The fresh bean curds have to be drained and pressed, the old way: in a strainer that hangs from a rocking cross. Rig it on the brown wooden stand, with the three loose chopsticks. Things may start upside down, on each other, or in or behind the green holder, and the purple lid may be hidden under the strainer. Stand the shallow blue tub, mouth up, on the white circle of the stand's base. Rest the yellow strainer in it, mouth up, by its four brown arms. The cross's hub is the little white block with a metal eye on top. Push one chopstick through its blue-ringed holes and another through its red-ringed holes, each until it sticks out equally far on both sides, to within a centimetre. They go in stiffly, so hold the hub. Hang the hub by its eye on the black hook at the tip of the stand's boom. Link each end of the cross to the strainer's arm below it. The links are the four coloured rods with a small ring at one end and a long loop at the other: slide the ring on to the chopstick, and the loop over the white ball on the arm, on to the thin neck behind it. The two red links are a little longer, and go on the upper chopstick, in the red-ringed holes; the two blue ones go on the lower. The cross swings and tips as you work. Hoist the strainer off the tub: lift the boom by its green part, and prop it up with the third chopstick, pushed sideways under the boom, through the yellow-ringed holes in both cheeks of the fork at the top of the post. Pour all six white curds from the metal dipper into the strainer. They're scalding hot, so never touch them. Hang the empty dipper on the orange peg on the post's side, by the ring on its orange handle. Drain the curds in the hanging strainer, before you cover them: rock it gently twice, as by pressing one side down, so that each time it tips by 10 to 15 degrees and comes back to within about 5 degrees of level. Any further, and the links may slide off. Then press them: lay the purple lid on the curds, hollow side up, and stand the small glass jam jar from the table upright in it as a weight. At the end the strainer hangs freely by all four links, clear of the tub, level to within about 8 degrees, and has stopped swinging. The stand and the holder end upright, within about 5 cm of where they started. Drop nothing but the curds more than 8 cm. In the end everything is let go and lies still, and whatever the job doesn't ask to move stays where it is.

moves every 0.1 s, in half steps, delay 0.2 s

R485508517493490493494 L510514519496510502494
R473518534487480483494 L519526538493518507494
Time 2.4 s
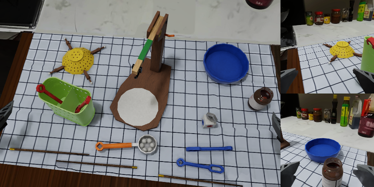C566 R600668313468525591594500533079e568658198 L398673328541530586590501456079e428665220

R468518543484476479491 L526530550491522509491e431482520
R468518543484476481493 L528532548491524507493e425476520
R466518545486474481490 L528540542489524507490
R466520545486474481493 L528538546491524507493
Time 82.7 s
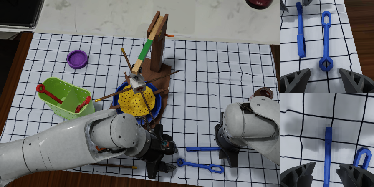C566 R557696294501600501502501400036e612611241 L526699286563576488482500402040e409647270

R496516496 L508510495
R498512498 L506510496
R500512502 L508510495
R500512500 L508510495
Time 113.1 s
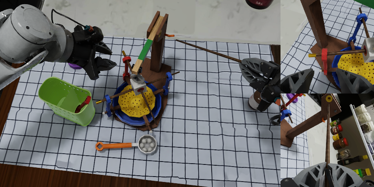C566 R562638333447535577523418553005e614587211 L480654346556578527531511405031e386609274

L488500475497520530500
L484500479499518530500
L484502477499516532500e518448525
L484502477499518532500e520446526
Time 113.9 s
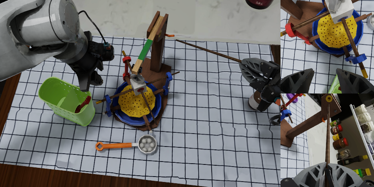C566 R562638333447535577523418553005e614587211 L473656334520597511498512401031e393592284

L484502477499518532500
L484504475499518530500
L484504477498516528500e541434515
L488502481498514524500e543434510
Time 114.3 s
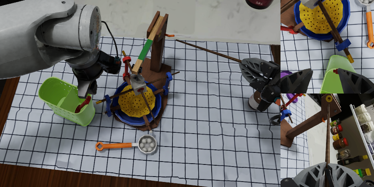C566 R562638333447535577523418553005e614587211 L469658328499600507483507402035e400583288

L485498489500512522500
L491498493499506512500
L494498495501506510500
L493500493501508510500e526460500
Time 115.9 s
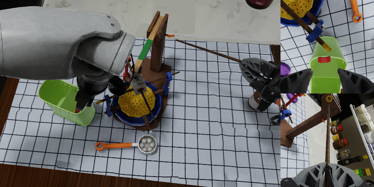C566 R562638333447535577523418553005e614587211 L464659322472596507466497406035e416564291

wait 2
L494518503
L490532505
L490528499
L490524499e508500503
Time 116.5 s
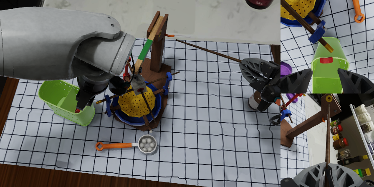C566 R562638333447535577523418553005e614587211 L464660323473596508466498406035e416564291

L490526503e510498503
L488524503
L492518501
L494516501
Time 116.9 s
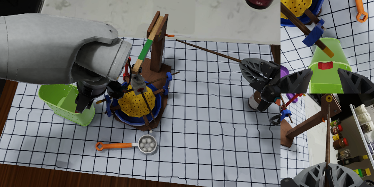C566 R562638333447535577523418553005e614587211 L463665323473596508466498406035e416565292

L494514501
L494514503e510496503
L494514503e512492503
L492510505
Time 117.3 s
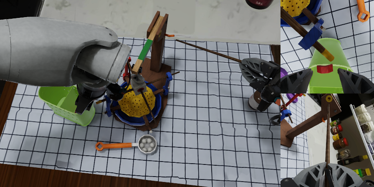C566 R562638333447535577523418553005e614587211 L462668323473596507466498406035e417566292

L492510505
L496506502
L496504500
L498502500500498502465
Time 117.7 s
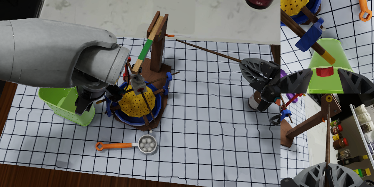C566 R562638333447535577523418553005e614587211 L461670323473596508466498406035e418565292

L498502500500498502465
L498504502500500500477
L498504502500498500477
L498502500500498500477
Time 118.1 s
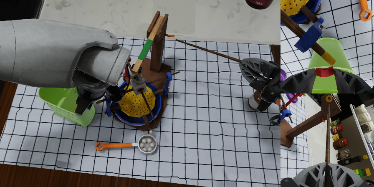C566 R562638333447535577523418553005e614587211 L461670323472596508466498406023e418565293

hold
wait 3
L500456498
L502410498
L509384507
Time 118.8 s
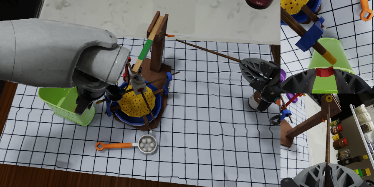C566 R562638333447535577523418553005e614587211 L461669323472596507467497406023e418564292

L510382505
L508382505
L509382507
L515410487500512496490e505444445
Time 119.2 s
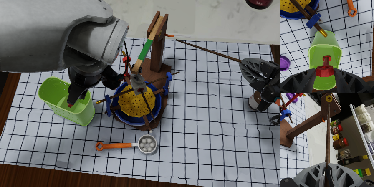C566 R562638333447535577523418553005e614587211 L461648322472596505467496406023e417553284

L521438464495522490490e495456446
L520468450493526491490
L525484444491528489490
L538500447491532487490
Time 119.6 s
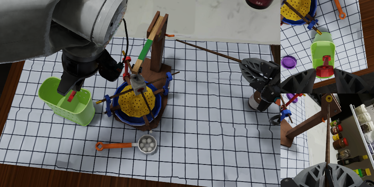C566 R562638333447535577523418553005e614587211 L465633317477597505457495410023e417544275

L546510454491532487490
L553518457489530489490e513498507
L555522461489528489490e519498512
L551522468491526491490
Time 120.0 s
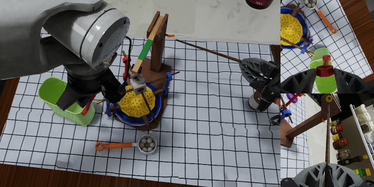C566 R562638333447535577523418553005e614587211 L473634307487599502438493422023e413545274

L553524465491526491490
L555526467491526491490
L556528469491524491490
L554532477491522491490
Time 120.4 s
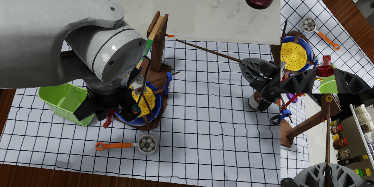C566 R562638333447535577523418553005e614587211 L484639301494600497424494436023e418546278

L555534485491520491490
L556538493493518493490
L554540495493518493490
L548536498494516495490e533536539
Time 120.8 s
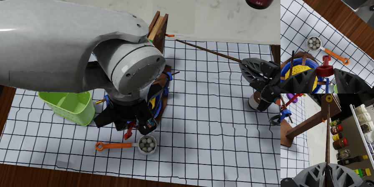C566 R562638333447535577523418553005e614587211 L495646296500600491414496449023e424550285

L540530501496512496490e529536534
L536524499496510496490
L522514500498506496490
L516510501
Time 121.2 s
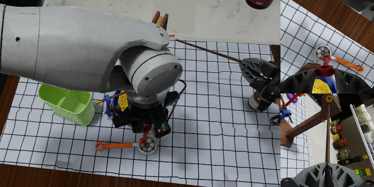C566 R562638333447535577523418553005e614587211 L504653296502599487409497458023e431556291

L518510500500504498490
L518512500500506498490
L516508503
L512506501500504498490
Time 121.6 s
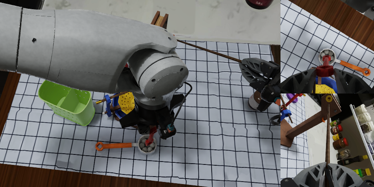C566 R562638333447535577523418553005e614587211 L507656296504599486408498461023e434558294

L512506501
L510506501500502498490
L510506501500504498490
L510504501
